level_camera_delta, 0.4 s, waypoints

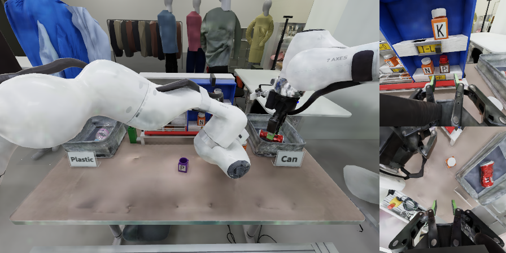R 329 367 511, 0 100 0, 69 0 73, 47. L 140 430 655, -3 21 98, 100 0 3, 55. Camera 561, 1 55 83, 100 -2 0

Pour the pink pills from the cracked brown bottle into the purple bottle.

R500500500500500500499 L498511551500500500499
